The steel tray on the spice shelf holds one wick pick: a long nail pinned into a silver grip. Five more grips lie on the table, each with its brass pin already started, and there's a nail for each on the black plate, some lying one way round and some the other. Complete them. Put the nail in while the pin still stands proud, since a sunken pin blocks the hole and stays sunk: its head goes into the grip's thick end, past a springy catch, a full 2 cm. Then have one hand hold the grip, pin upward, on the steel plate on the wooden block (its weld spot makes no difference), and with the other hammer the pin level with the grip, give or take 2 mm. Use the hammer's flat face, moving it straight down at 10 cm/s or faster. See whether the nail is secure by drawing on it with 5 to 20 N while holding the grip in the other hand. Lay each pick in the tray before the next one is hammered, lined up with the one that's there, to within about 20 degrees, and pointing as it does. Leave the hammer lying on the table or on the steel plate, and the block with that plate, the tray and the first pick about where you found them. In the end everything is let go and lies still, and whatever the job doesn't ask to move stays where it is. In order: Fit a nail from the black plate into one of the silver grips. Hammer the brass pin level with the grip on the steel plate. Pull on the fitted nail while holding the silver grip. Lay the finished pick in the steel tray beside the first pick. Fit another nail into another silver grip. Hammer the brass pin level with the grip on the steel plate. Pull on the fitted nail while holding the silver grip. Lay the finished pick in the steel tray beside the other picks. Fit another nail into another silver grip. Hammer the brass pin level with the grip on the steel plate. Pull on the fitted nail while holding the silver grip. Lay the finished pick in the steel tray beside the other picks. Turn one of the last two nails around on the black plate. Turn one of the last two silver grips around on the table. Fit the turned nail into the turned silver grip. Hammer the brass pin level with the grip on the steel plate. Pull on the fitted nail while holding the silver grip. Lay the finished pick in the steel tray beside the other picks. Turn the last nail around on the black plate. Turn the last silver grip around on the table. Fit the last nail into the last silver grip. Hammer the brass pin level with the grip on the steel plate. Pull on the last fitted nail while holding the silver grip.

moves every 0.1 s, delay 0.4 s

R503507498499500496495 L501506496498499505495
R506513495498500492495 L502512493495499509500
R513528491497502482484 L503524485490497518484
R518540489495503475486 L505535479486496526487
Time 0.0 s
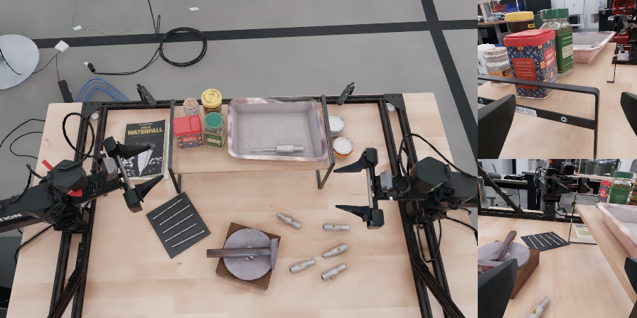C565 R560714331401511500499488599080 L452715348590509543542506410080

R522549487494504470477 L505541475484495531478
R523550485493504469484 L505543473483495532485
R522548485494504470478 L506544472482495533477
R521546487495505471486 L506544472481495533484
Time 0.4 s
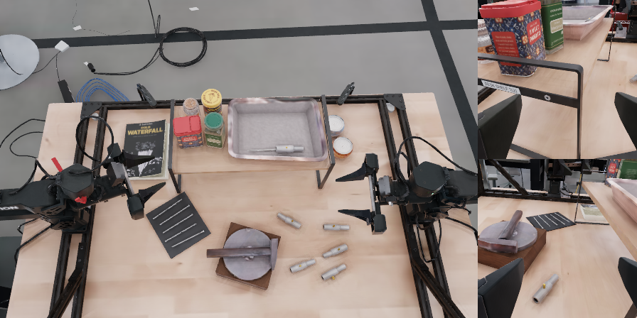C565 R563722328404528500498491600067 L453722343586530542543505410068

R516533490496503479487 L506542473481495531478
R511522493497502486494 L505540473482495529486
R505510497499501494500 L504529481487496522488
R501503498 L503518487492497514494
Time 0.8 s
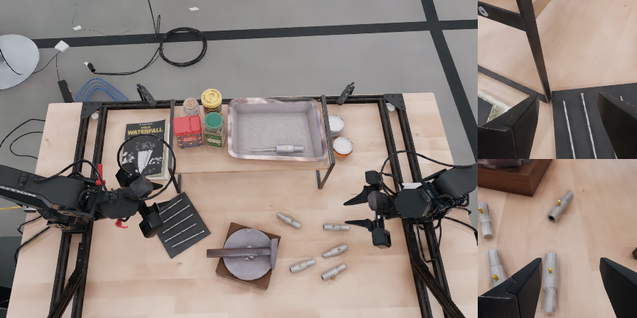C565 R571742323425566501501499600039 L454740332558573535549502413040

L501508494497499507500
L501502498
hold
hold
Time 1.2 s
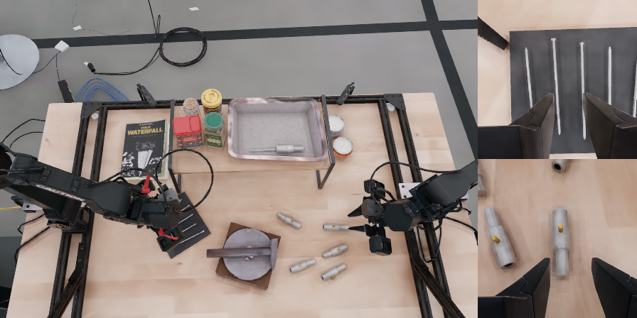C565 R575749321437578500503502600030 L456753323527595518554500416020

hold
hold
R498506499 L502504498
R495511498500498500500 L505508497
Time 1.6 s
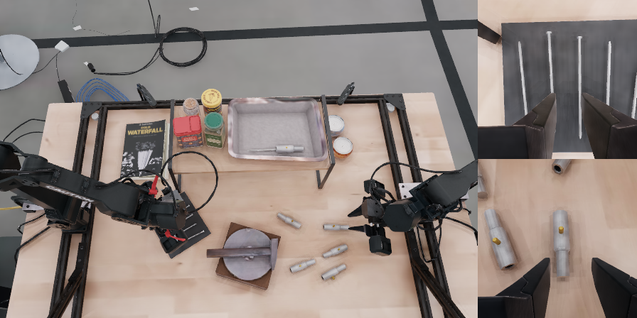C565 R575749321437578501503502600030 L456754322523596516555501417018

R493517497 L507513496
R493521497500497500500 L507516496
R496516498 L504513497
R499509499 L500508498
R500504499501500500470 L499503500500500500482
R500502500500500500470 L499502501500500500483
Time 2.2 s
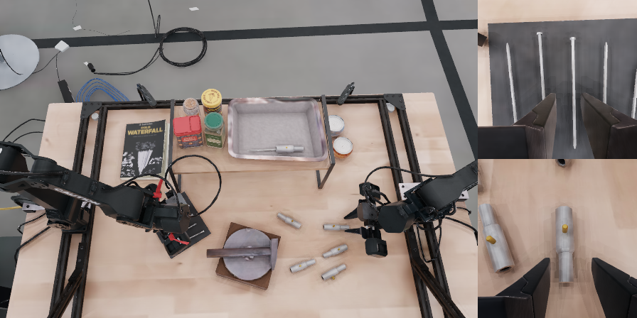C565 R573754320437578500501502600030 L458758321523596516555501416018

R500501500500500500483 L499502501500500500493
R500501500500500500489 L498502501
R501501500500500499489 L497502501
R501500501500501499489 L498502501
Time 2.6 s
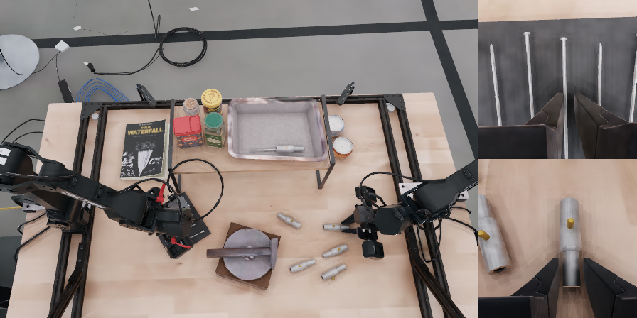C565 R572758319437578499500502600014 L459760320524596516554500416005

L498502501
L498502501
L498502500
L498502501
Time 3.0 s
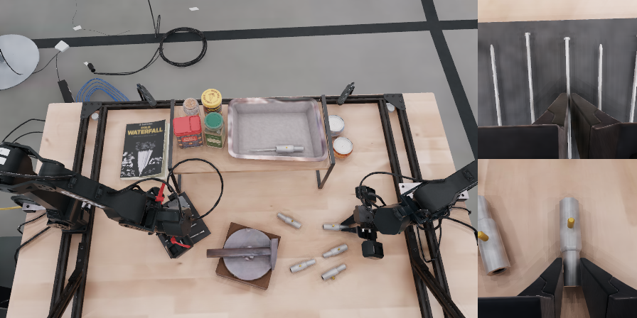C565 R572758319437578499500502600012 L459760320525596516555500416002

R499495499 L498497500
R498489499 L499491500
R487478494 L507479491500505501500
R476469488500499501490 L514471483500510500500
R462465481 L524467471500515499500
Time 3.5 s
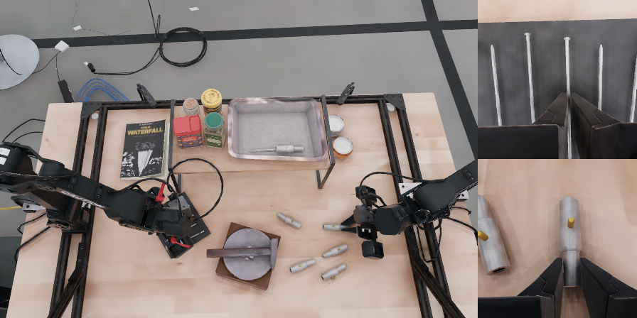C565 R572758319438578499501501600012 L459760320524596516555500416002

R455466478 L529469466501518499500
R450467475500499500490 L532469462500519499500
R449470475 L531470462500519499500
R449474475500498500490 L531470462500519499500
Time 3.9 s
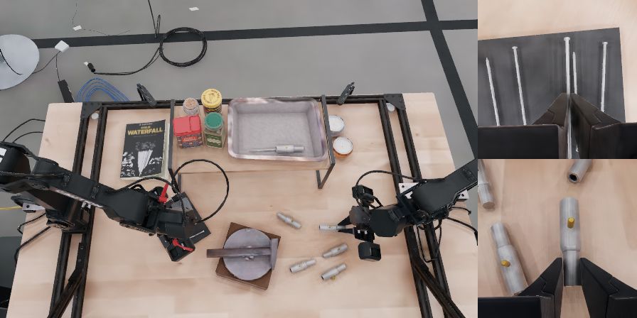C565 R566750316439579500500501600012 L463752316525596514547501412002

R448477475 L532471462500519499500
R448483475 L531478471500515499500
R448486477500499501490 L531485479500511499500
R461491482 L523493490500505500500
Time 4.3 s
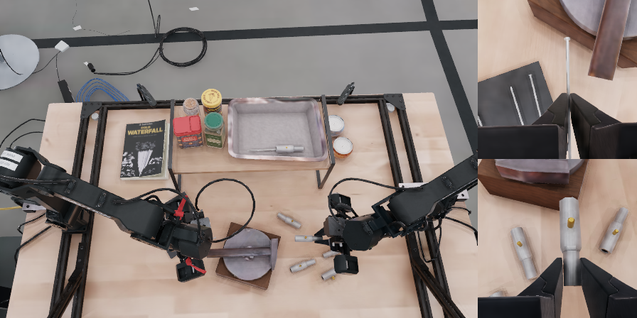C565 R547738306439580499499500600012 L477740302528596507523500403002

R473494488 L516497496
R488498494 L507500500
R495499499 L503500500
hold
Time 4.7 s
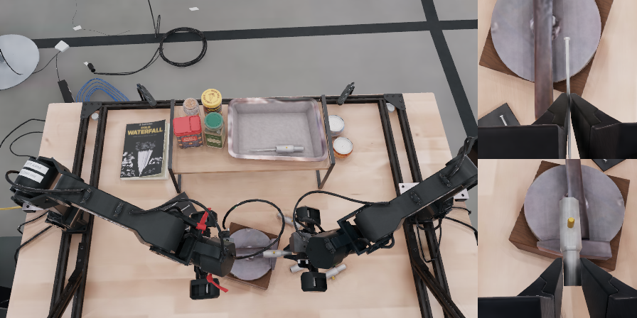C565 R528732296439579498497500600012 L490733292530595501504499400002

hold
hold
hold
hold
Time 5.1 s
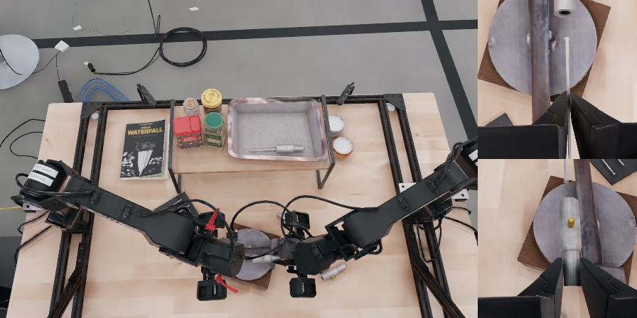C565 R523731293439579498496500600012 L493733292530596501503500400002

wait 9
L501500500
L502501502500500501500
L505499501
L508500501
L508500500
L508500500
L508500500
L509501501
L508500500
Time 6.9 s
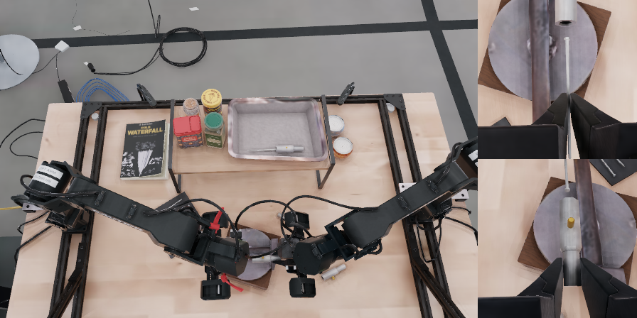C565 R523731293439579498496500600012 L495733292529596500503499400002

L508500500
L508500500
L509500500
L509500500
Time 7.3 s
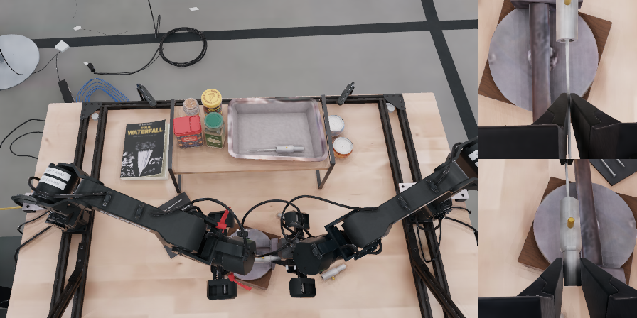C565 R523731293439579498496500600012 L498733292529596500503499400002

L509500500
L505500500
hold
hold
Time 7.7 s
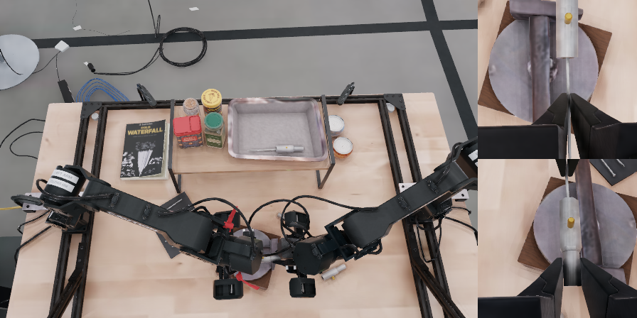C565 R523731293439579498496500600012 L502733292529596500503499400002

hold
hold
L500500501500500500514
L500500501500500500507
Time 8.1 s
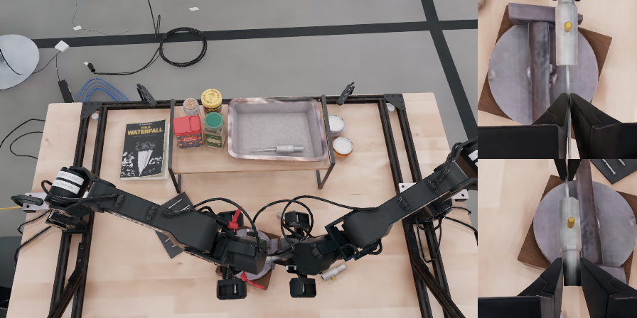C565 R523732293440580498496500600012 L503733292528596500503499400002

L499499500500500499512
L497499500500500500507
L496493501500500499516
L495488502500500497512
R504501500 L499494504500501490515
R506500500 L505505509500500484510
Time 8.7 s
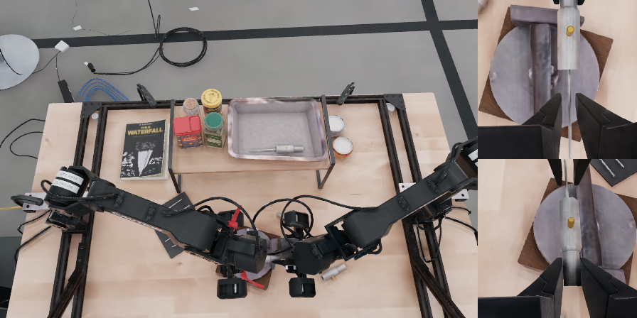C565 R522731293439579497496500600012 L503733293529596500503499400013

R520500500 L512515512500500478511
R534500499 L514521513500500475506
R547500499 L511519510500500481506
R552500500 L508512507500500487500
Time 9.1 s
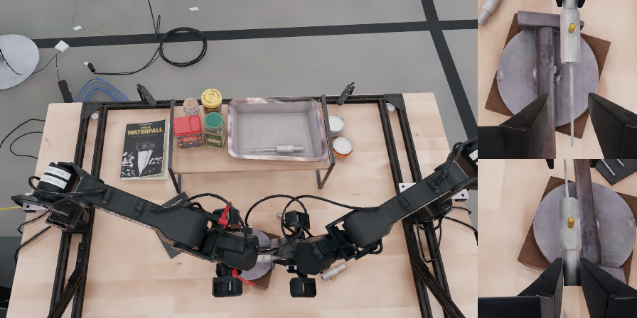C565 R523731293439579498496500600012 L503731294538593500503499400032

R551506502 L503504502500500494500
R546510504 L500502500
R538519507
R531524508
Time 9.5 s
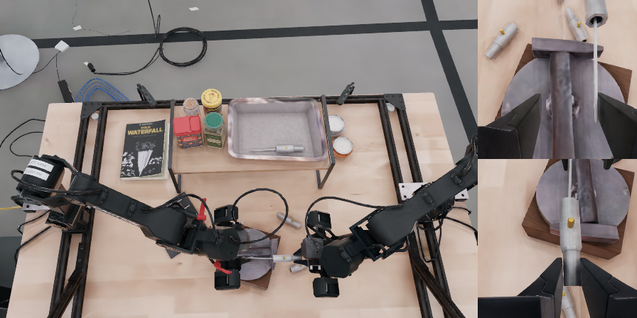C565 R538731293439579498496500600012 L508739298563578501502500400041

R521520507499501500490
R514514505
R506506502
R502502500
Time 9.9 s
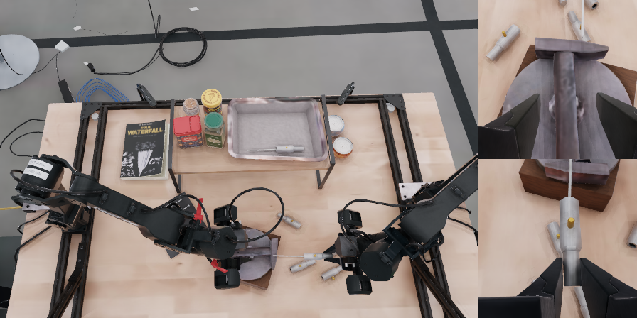C565 R555736296439579498496500600012 L508740299565576502503500400042

hold
hold
hold
hold
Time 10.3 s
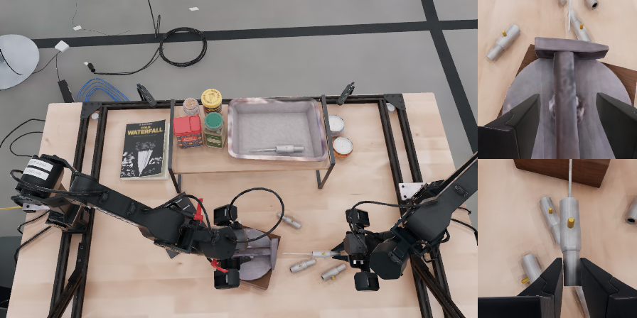C565 R560741298439579498497500600012 L508740299565576502503500400042

L503505501
L504509500
L505517500500499500500
L505521500
L502517501
L500509501
L500504500500499501460
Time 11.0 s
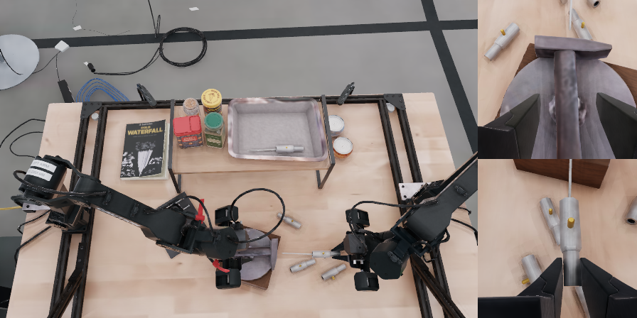C565 R560741298439579498497500600012 L509742299565576502503500400042

L501502499500499501460
L501501500500500500471
L500501500500500500480
L500501500500500500480
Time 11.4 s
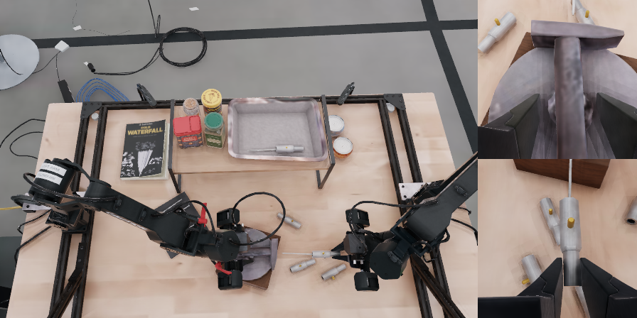C565 R560741298439579498497500600012 L509747299565576502503500400036

L500501500500500500480
hold
L499495500
L500487500
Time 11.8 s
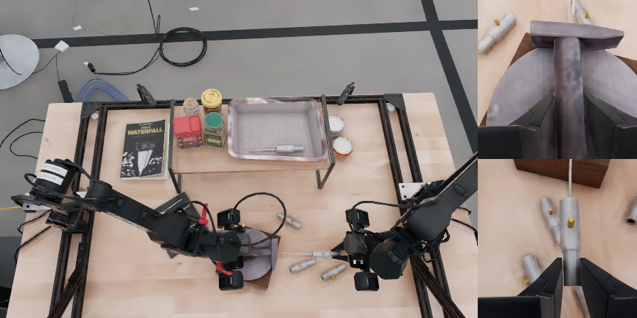C565 R560741298439579498497500600012 L510747299565576503504500400022

R498500500 L500473500499500500490
R495500500 L501461499498500498490
R480500500 L496463498490496493490
R467501500 L490473496482493490490
R454501500 L484485494471490488490
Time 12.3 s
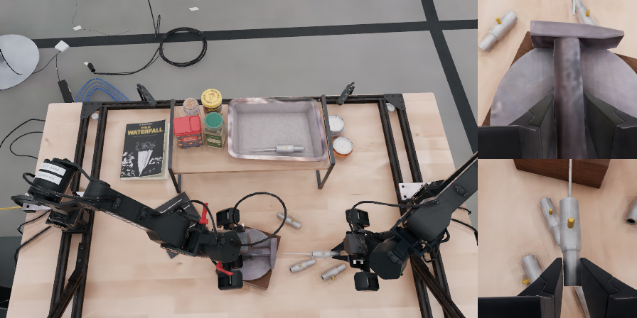C565 R560741298439579498497501600012 L509745299564577503504500400022

R449501501 L481490492464490486490
R445501500 L480493492458491487490
R446502501 L479493492456494489490
R445501500 L479492492454497493490
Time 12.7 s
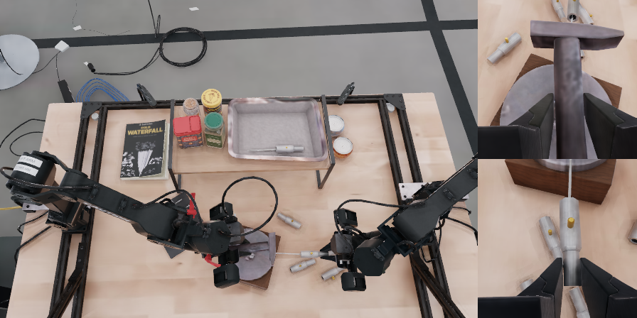C565 R551741298439579498497501600012 L507734298571570496510483402022

R445501501 L478493491453500495490
R453502500 L480492492454503498490
R461504500 L480493492456505501490
R477506500 L485494495468505502490
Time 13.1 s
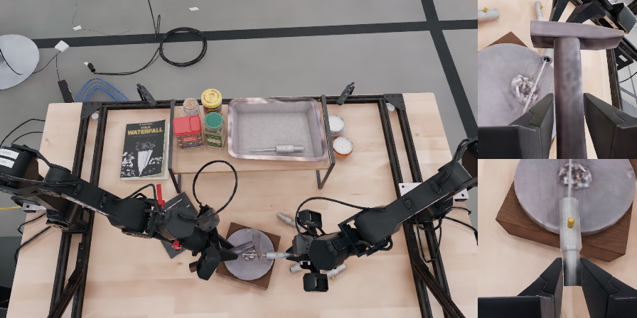C565 R529742297439579498497501600012 L499732294584547473515432429022

R490506500 L490496496478504502490
R498505501 L496497499490502500490
R499504500 L498498499497501499490
R500503500
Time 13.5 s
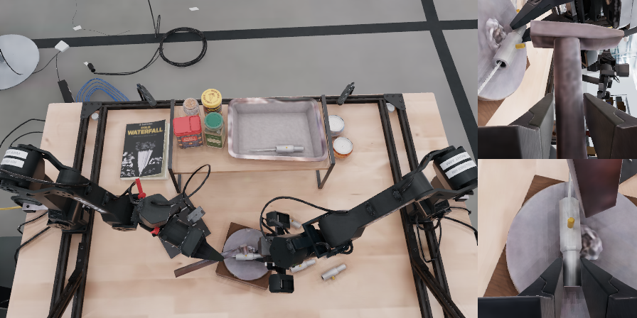C565 R512743297439579497497501600012 L492730289585520451513402482022

R501502500
R501503500 L501498500
R501503500 L501498500
R501503500
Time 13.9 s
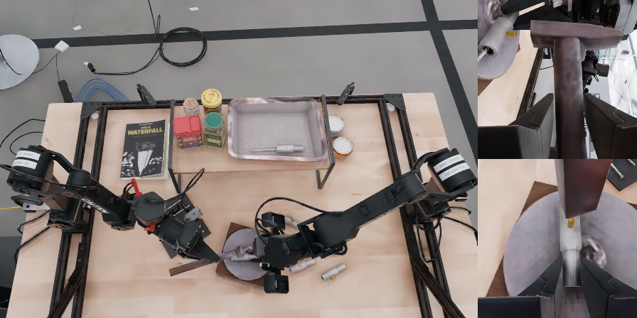C565 R510744296439579497497501600012 L490729288584513448513401496022

R501502500
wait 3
R501500500 L500490499
R501499501 L501480498
L501482498
L500490499
L500527500
L500560500
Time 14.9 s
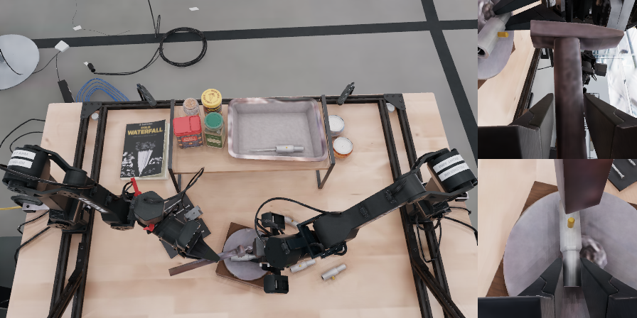C565 R510744296439579497497501600012 L490726288584513447512401496022

L498545500
L499513500
L499482500
L499460500
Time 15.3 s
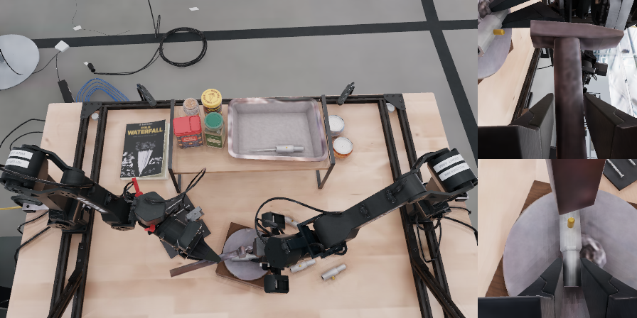C565 R510744296439579497497501600012 L490730288584513447513401495022

L499470500
L500489500
hold
hold
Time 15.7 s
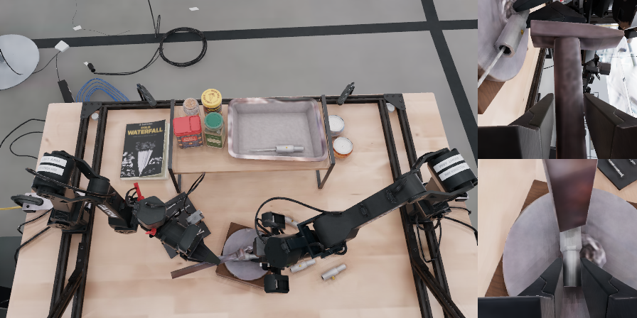C565 R510744296439579497497501600012 L490732288584512447511401495022

hold
L493503501507499500490
L486508502515497499490
L472515504530496498490
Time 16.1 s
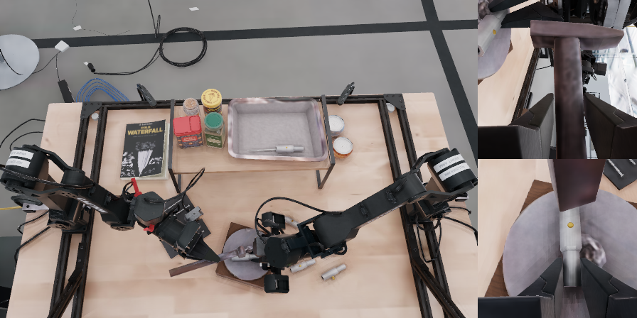C565 R510744296439579497497501600012 L490727288584513447512401495022

L462520507540496497490
L457525508546498499490
L457525508547500501490
L462528506546503504490
L466532505545505507490
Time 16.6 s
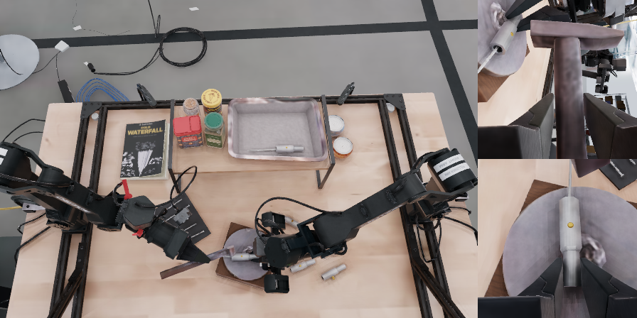C565 R510744296439579497497501600012 L482730289586526455511406468022

R500496499 L476535504542508509490
R500493500 L482537502540511512490
R499487500 L490535501531510512490
R498480500 L493532499524510510490
